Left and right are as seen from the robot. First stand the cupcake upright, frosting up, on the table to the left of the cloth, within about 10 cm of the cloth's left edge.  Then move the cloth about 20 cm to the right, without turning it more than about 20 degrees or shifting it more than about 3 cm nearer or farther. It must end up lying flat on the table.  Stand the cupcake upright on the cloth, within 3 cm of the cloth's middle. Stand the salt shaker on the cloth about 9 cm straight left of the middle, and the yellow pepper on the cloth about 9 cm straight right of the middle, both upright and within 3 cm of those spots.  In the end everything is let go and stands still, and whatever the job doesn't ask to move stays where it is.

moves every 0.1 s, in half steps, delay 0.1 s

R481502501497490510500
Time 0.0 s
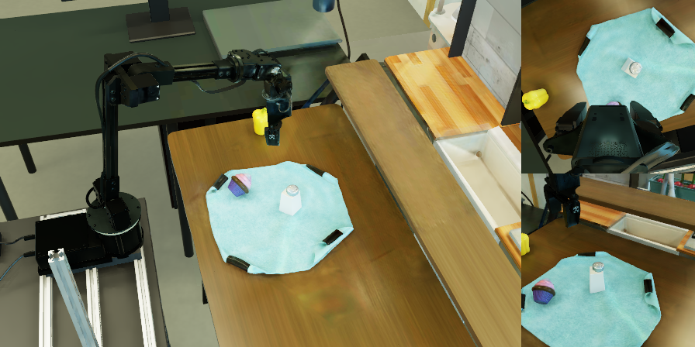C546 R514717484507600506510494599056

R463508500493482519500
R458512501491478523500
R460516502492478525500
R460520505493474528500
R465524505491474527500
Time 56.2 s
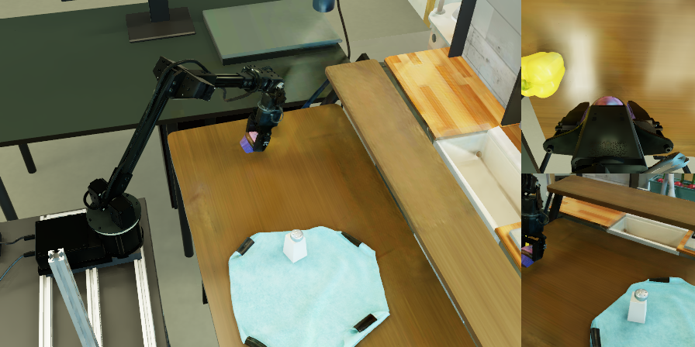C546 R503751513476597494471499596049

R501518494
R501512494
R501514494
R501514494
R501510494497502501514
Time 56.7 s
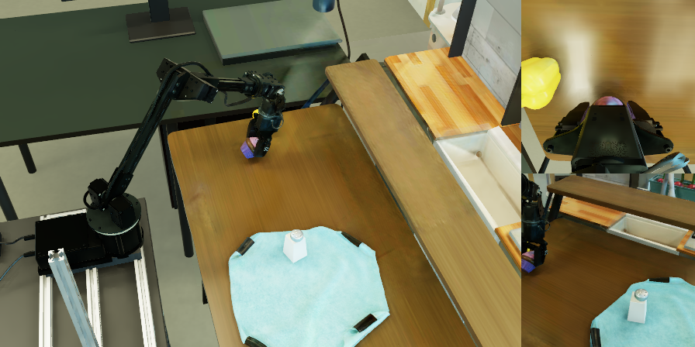C546 R503755513476597494472499596049

R501506494497502501508
R501502494499500502506
R501502494
R503500495
R501500494
R497504494
R491508495
R491510495
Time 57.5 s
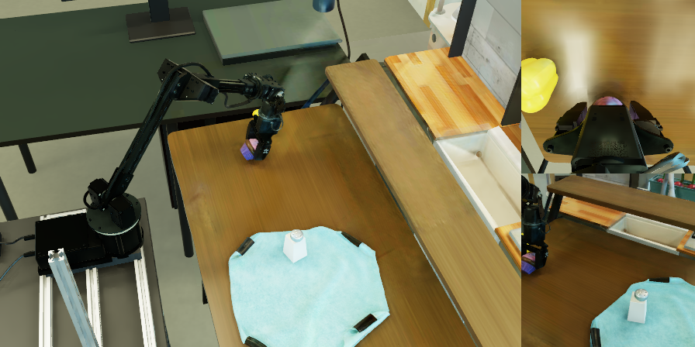C546 R503756512476597494472499596055

R493504496
R498502496
hold
hold
R499500497500502500484
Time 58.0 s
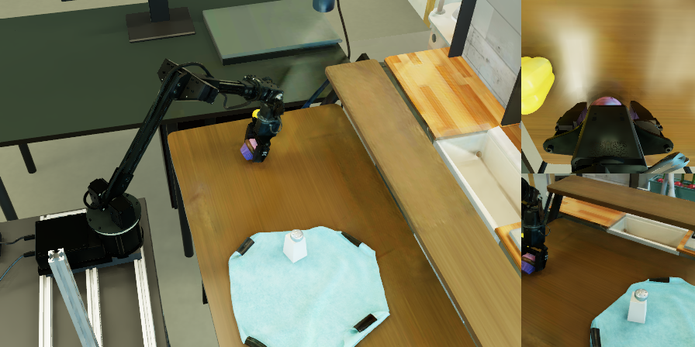C546 R502757512475597494472499596055

R498500499500500500484
R498500499500500500490
R499500497499500502491
R499498497500500500491
hold
R499490497
R498478499
R499452497
R500426500
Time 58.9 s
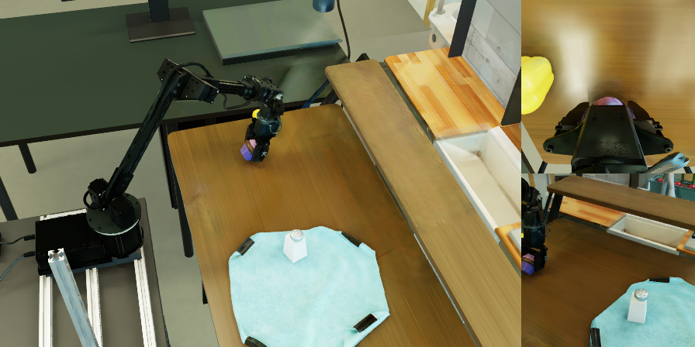C546 R502755512475597493472499596049

R502442501
R503470502
R503490499
R501492498
R501492498
R503494499
R503492499
R501492498
R501492498
R503494499
R503492499
R502494497
R501492498
R503468495502496497490
R505446491506492494490
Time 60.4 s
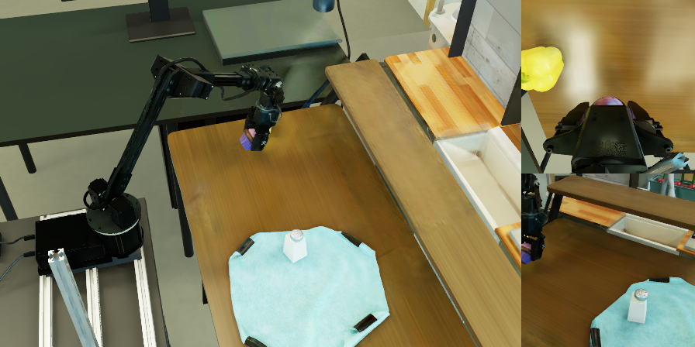C546 R502748512476597495472498596049

R512422468511486488490
R518412446516480484490
R524426431517482482490
R530446425517484482490
R526462432513488485490
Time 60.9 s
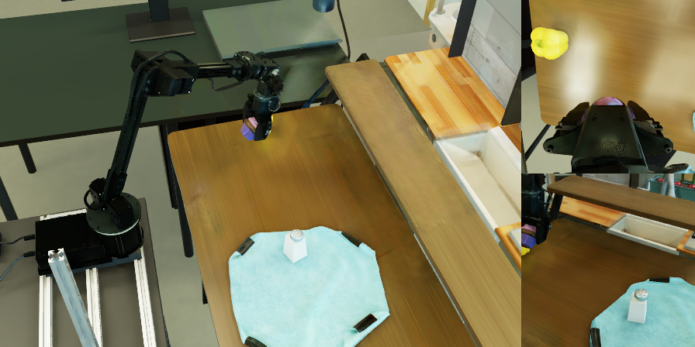C546 R504732501485599504454489588049

R527472430513488485490
R526474427516484484490
R521480436513490489490
R523480437514490487490
R522484430518484485490
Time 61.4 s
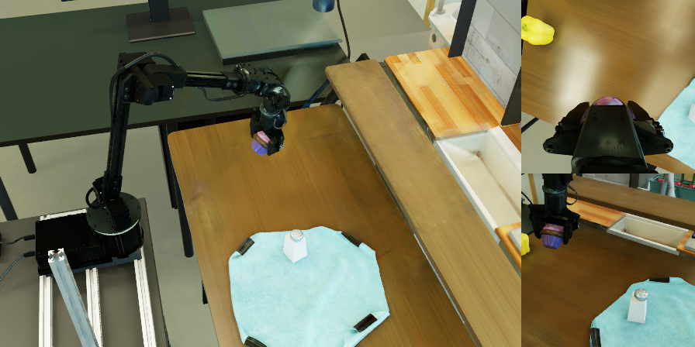C546 R510728487494599514439485578049

R517488438514492487490
R521488436514492487490
R521490431518482485490
R517492443511492488490
R519492435511494488490
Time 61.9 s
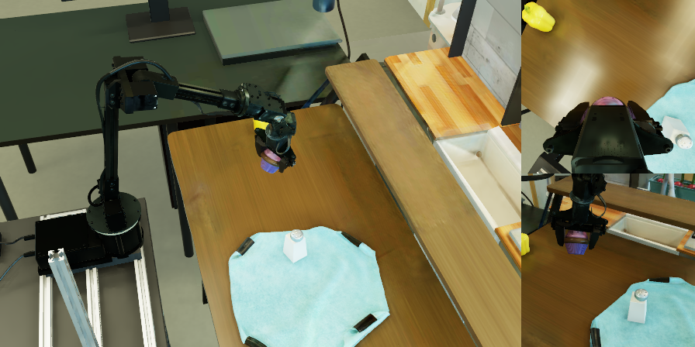C546 R514727472501596527427483566049

R520494433518484485490
R518494441513492489490
R517496436511494488490
R519498432516484484490
R514500441512492491490
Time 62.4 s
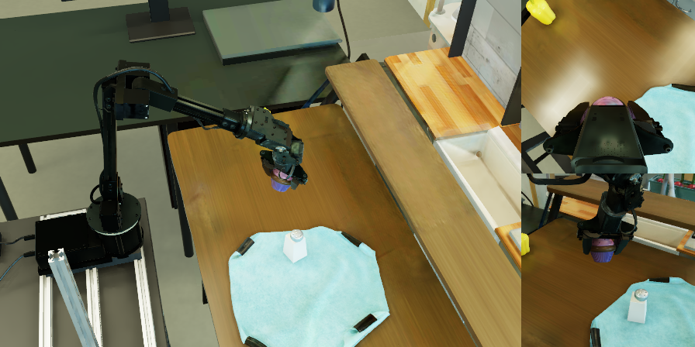C546 R519725460509591541414486549049

R514502436511494493490
R517508431518484489490
R515510439514490492490
R517512436513492494490
R520510433516484488490
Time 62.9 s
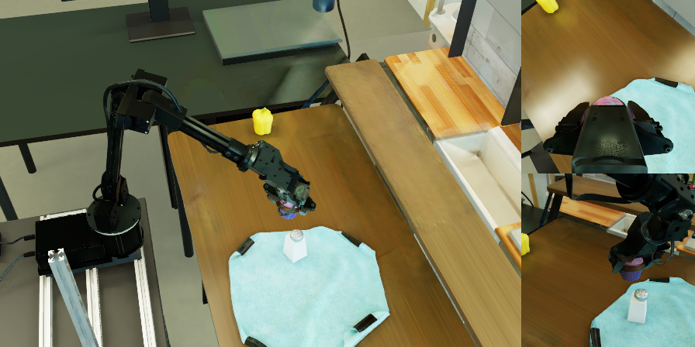C546 R521728447508585552407488535049

R518510437513490489490
R515518435512492491490
R518522434516484488490
R518526434515488490490
R515538439514490492490
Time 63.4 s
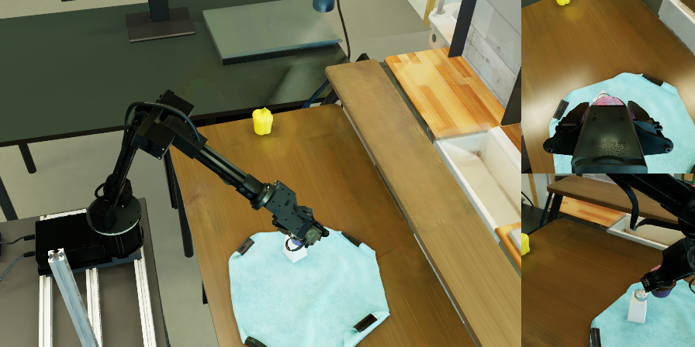C546 R525733433508577563402493521049

R513548443514488492490
R512552447514488492490
R507532465509494496490
R502530480506496497490
R503532488506494494490
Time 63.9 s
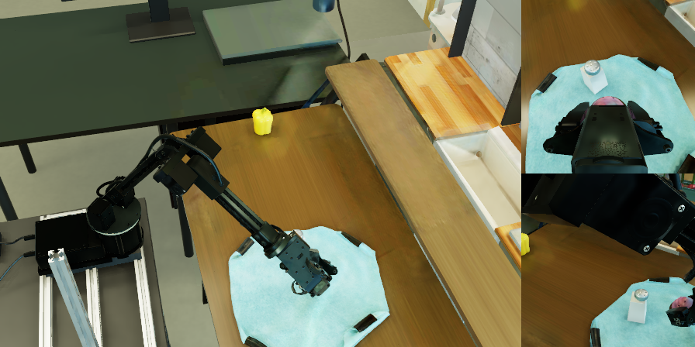C546 R528743424506571570401498510049

R502536489506494497490
R503530488506496497490
R502516489
R500512493
R501510494
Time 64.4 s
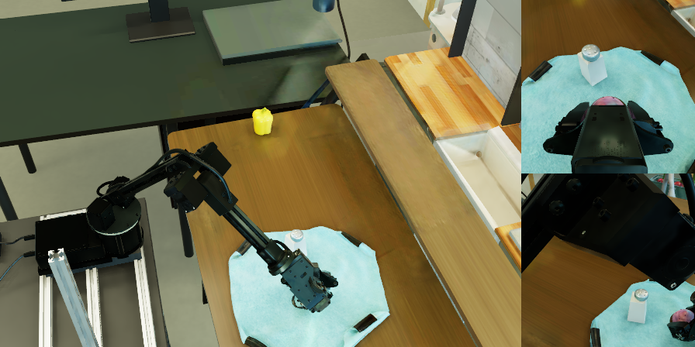C546 R528750423505568573400500507049

R502512497
R501514494
R501512494
R501510494
R501508494
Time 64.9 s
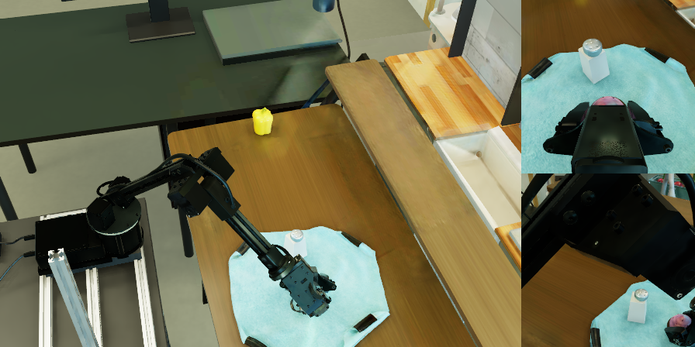C546 R527753424503567574400498506049

R504504493
R504500493
R504498493
R504498493
R504498493
R502498492
R504496493
R503498495
R503498495
R502498492
R502498492
R503498495
R503498495
R502498492498500499514
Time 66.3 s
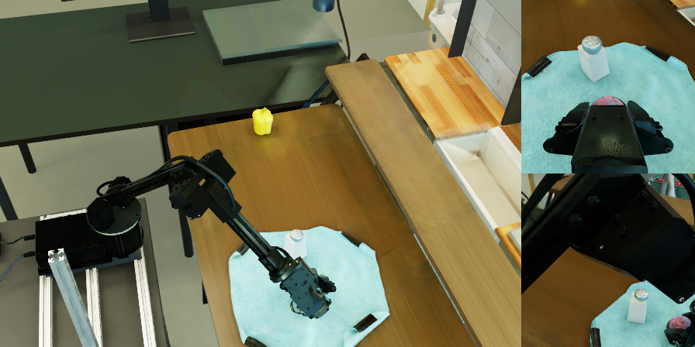C546 R527754423503567574400498506049

R502498492498500499508
R501498494499500497506
R501498494
R501498494
R501498494
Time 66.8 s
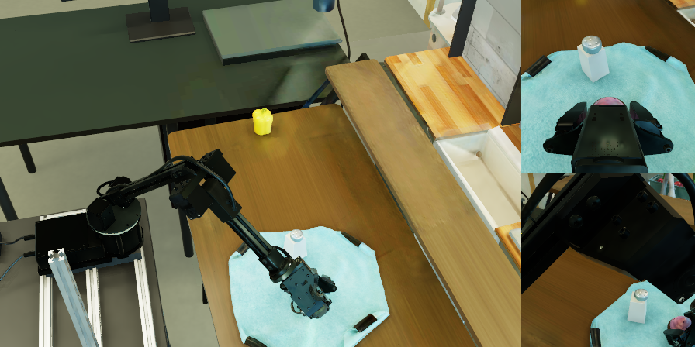C546 R528753423504567574400499506055

R501486494
R501472494
R501448494
R501428494
R497418517492498498500
R491422539488496497500
R486442559485492498500
R486464573487490499500
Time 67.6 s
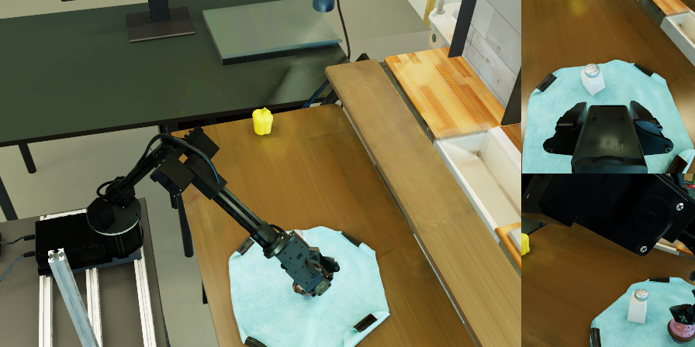C546 R528736426508571570400503509055

R485476582487490499500
R488484556491492499500
R487486555489490498500
R486490564485492498500
R483488578484490500500
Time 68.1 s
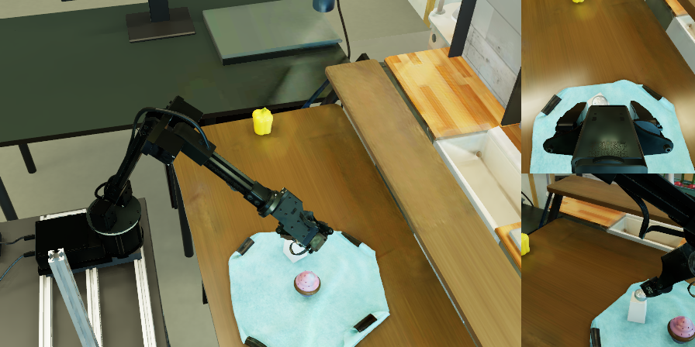C546 R526734441506577564400503505055

R486488559489490498500
R487492557489490498500
R485496565485492498500
R482494580482488499500
R484492560488488500500
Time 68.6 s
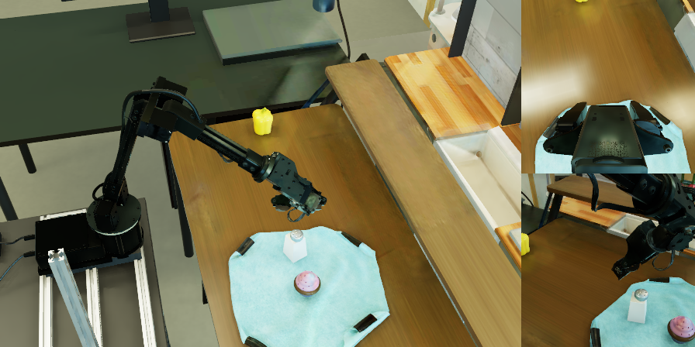C546 R523733456503584555400504501055

R486494556488488497500
R484496563483492497500
R481496577483488497500
R484494560489488498500
R484496555489488498500
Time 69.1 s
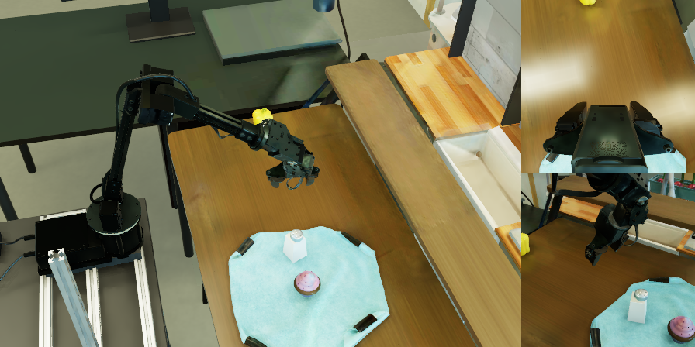C546 R521733471500589546400503494055

R485496565483490497500
R483494578481488496500
R487494557489488496500
R490494557491490495500
R491496564484492495500
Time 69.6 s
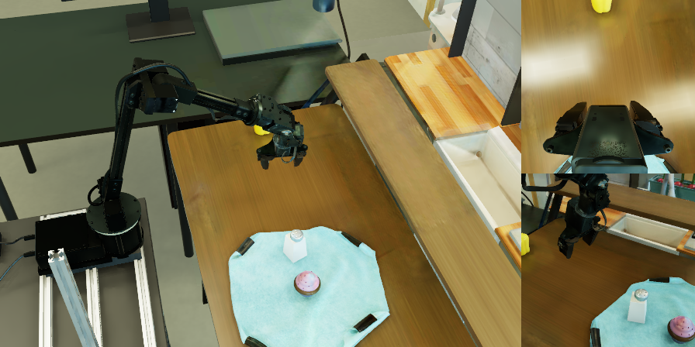C546 R517734482498594535400501492055

R487494578484488495500
R485500561489488498500
R485502558488488500500
R488500565485492498500
R483500578483488497500
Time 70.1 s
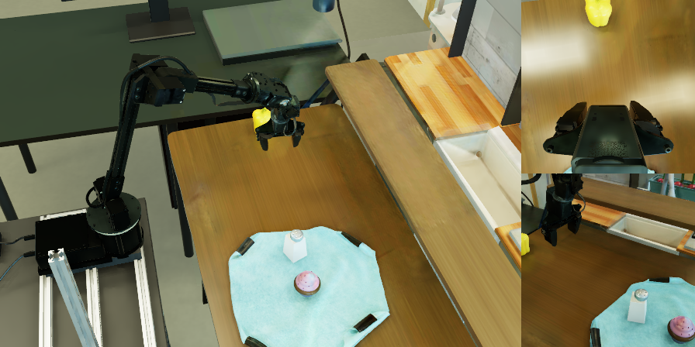C546 R516732497501597524401504488055

R481502556488488500500
R484502555490490501500
R486500564487494499500
R485502577485492498500
R482502554489490498500
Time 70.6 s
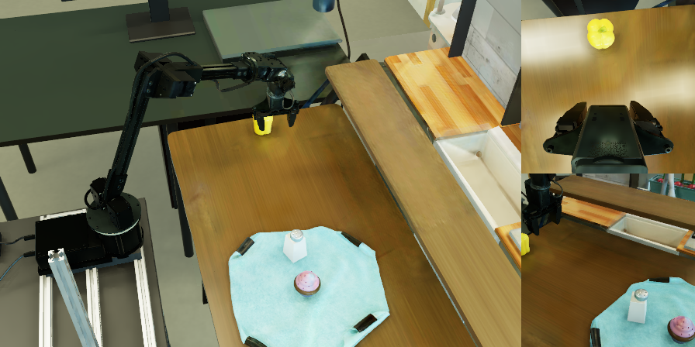C546 R514732513500599514401503483055

R483504553489490498500
R484502563487494499500
R485502574488494497500
R483506553491492499500
R485512542491492499500
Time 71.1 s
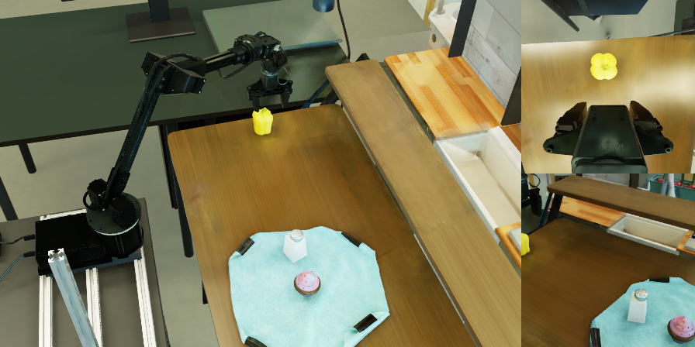C546 R510733527500600507402501478055

R491514536492496498500
R493516535492496498500
R489514531491496499500
R492508521
R495512509
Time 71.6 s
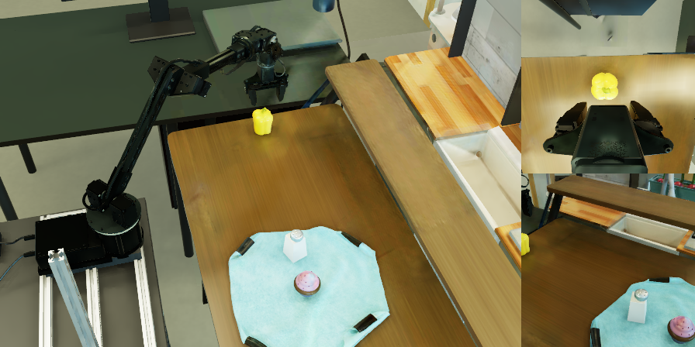C546 R509736534500600502403500476055

R497514501
R498514499
R498518499
R500516500
R500514500
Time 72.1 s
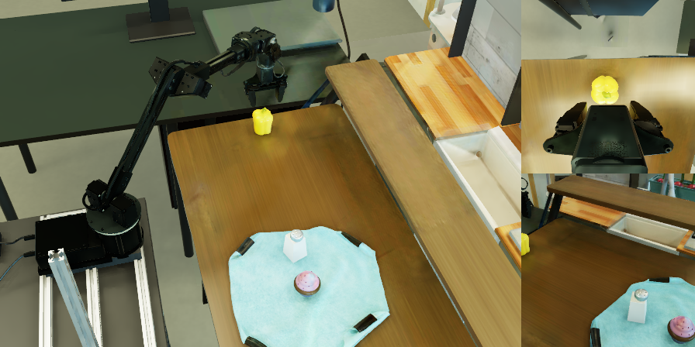C546 R509738534500600502403500476055

R498514499
R498508499
R497506498
R498504499
R498504499
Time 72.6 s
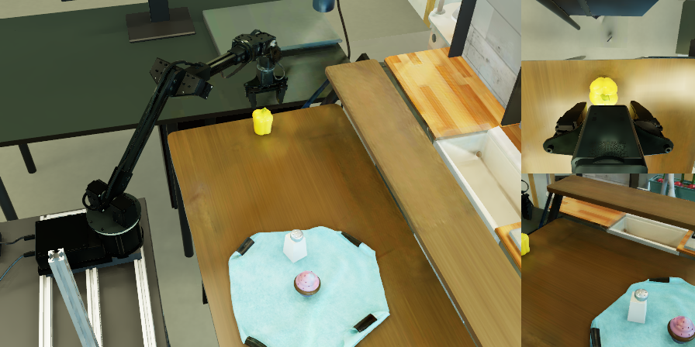C546 R510739535500600503403501476055

R498504499
hold
hold
hold
hold
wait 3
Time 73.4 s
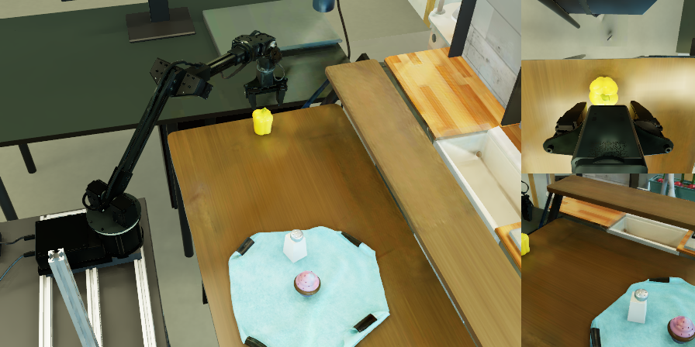C546 R510739534500600502403501476055

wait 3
R492510502
R484522504
R486532504
R493534500
R497538498
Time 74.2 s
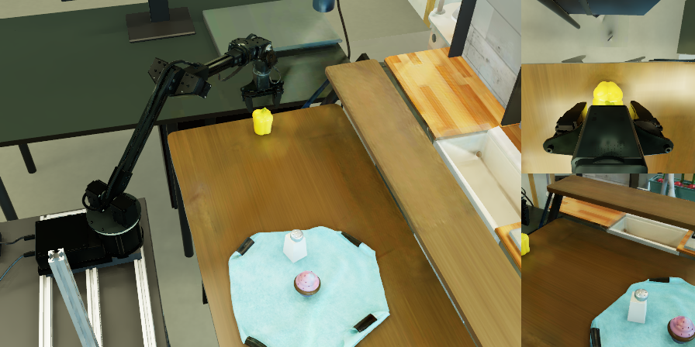C546 R508744536501600502403501476055

R499540497
R499536497
R499534497
R499524497
R499516497
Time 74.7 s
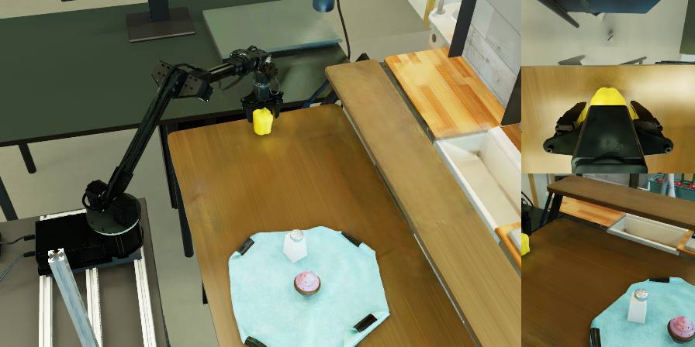C546 R508752536501600501403501476055

R499510497
R501506498
R499504497500500500477
R501502498500500500477
R500502500500500500486
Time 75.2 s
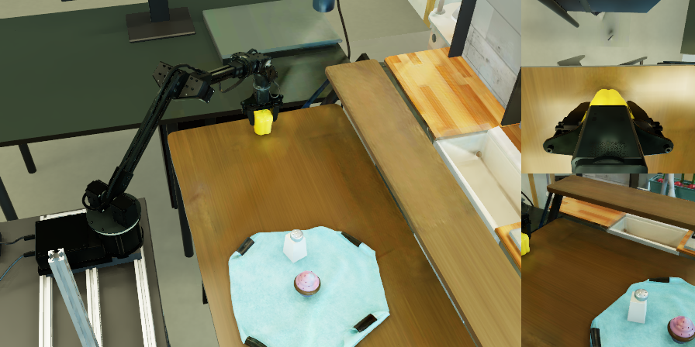C546 R508753536501600501403501476043

R501502498502500501490
R501502498502500501491
R499502497500500500491
R499490497
R498480499
R498456499
R500436500
R502446501
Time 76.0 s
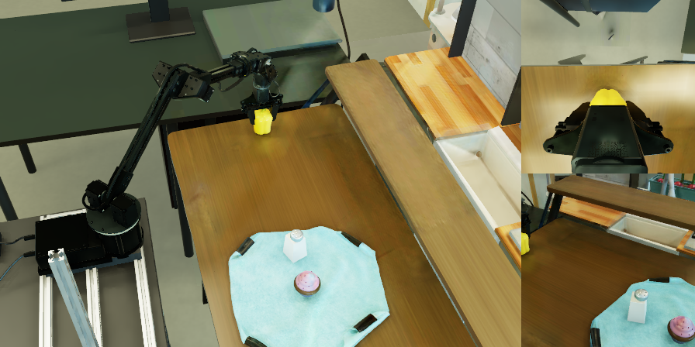C546 R507749535500600500403500476043

R503470502
R502488501
R502490501
R502490501
R503492499
R502490501
R500492500
R503492499
R502490501
R502490501
R501492498
R500492500
R503492499
R502490501
R500492500
R503492499
R502466492
R503440488
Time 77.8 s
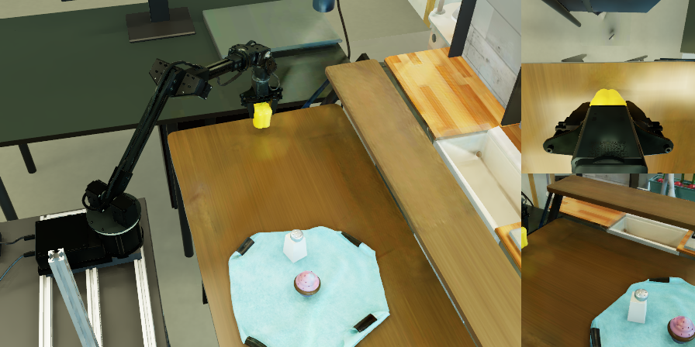C546 R507746534500600500403500476043

R512416459
R521406431
R519428419
R527448418
R526462420
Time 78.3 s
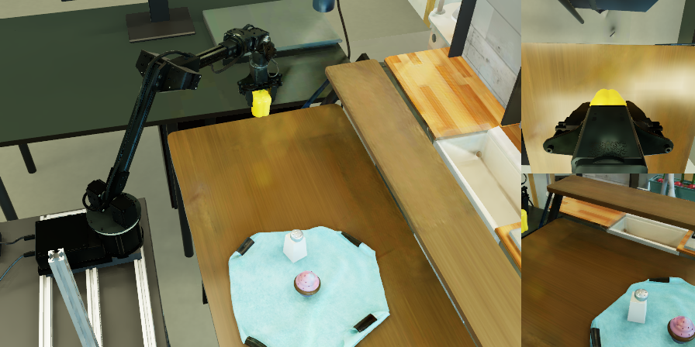C546 R507730523500600500404500473043

R519472444
R519474444
R519478432
R521476420
R520480442504504498490
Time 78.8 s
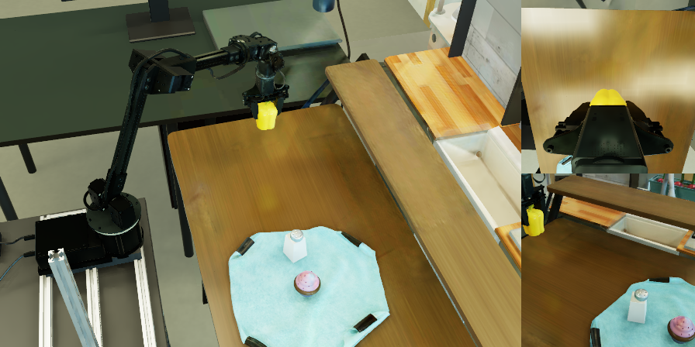C546 R510726507499600499404499473043

R520482442504504498490
R519484432
R520484421
R518484441503506499490
R516486440503506499490
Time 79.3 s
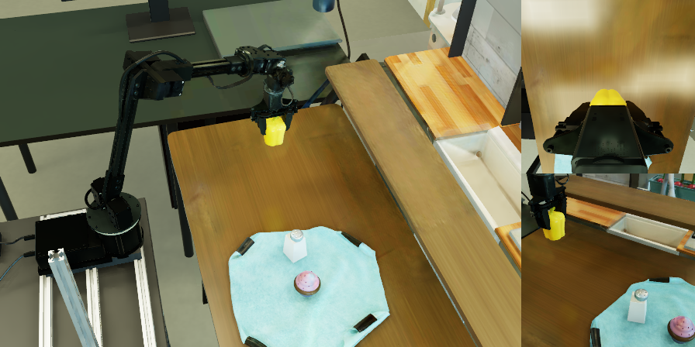C546 R514724493500600500403500474042

R515488430
R518490418
R515488442502506497490
R516490440502506497490
R515492430
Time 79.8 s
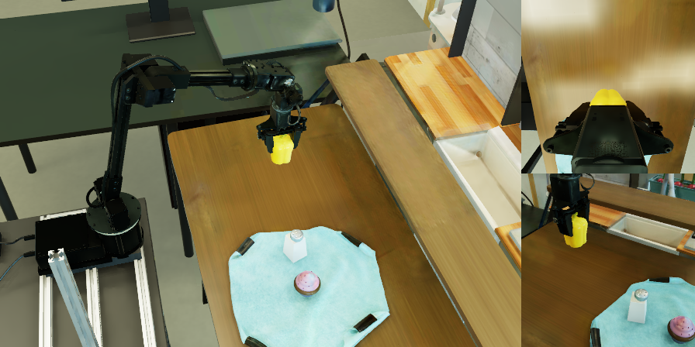C546 R517723480500600500404499473042

R517492419
R514492436503506499490
R515494439
R513496429
R516496417
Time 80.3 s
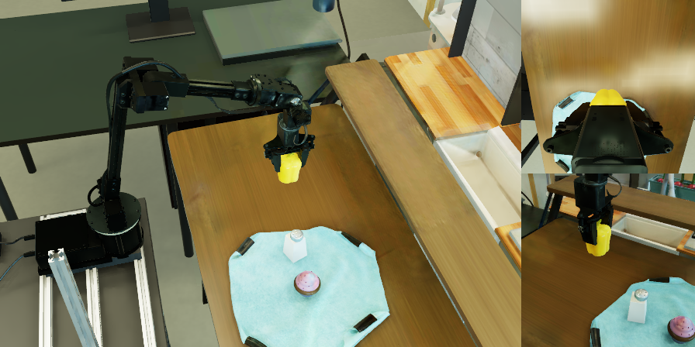C546 R520723464499600499404499472042

R511494437502506497490
R512494440502506497490
R512496431
R515498418
R511498437
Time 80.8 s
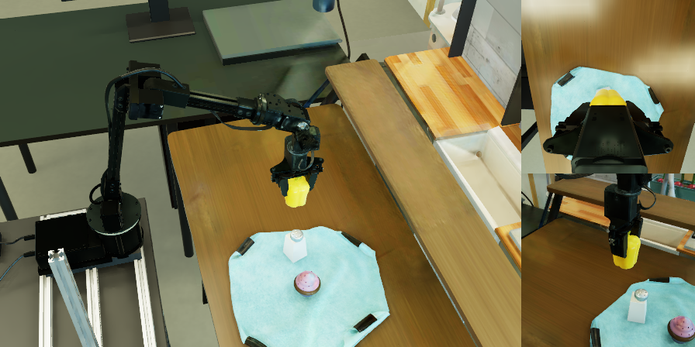C546 R523723449499600499404499472042

R511500437502506497490
R513504429
R517506419
R510506439
R515506439
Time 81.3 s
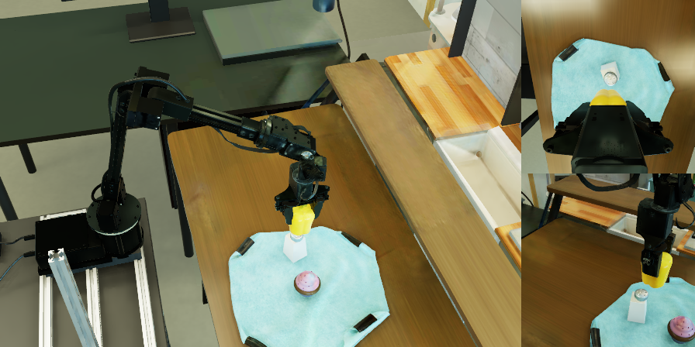C546 R524725434498600500403498474042

R517508431
R518510420
R511508437
R510512439
R514516432
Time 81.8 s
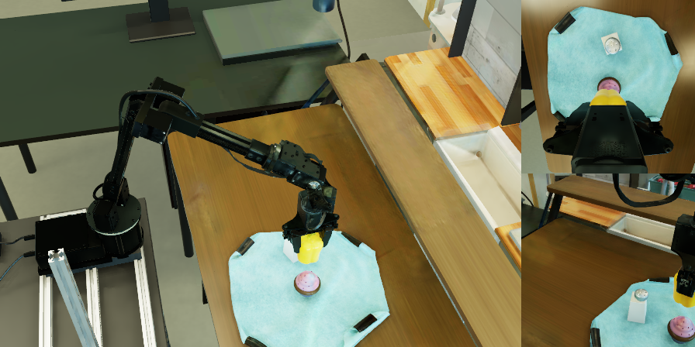C546 R527727421498600500404498473042

R516522421
R509516441
R509526445
R513536443
R514542436
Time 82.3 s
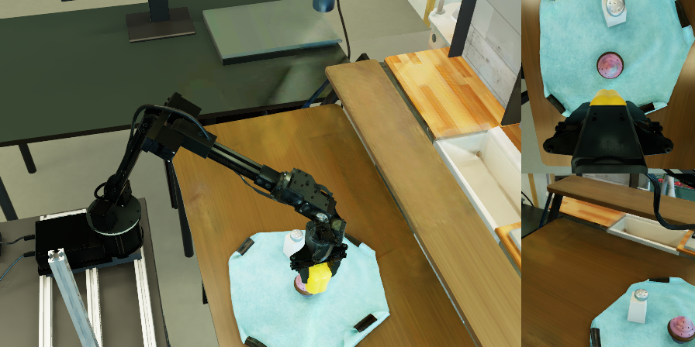C546 R531734408499600500404499473042

R506530450
R503530467
R504536477
R504538481
R501532482
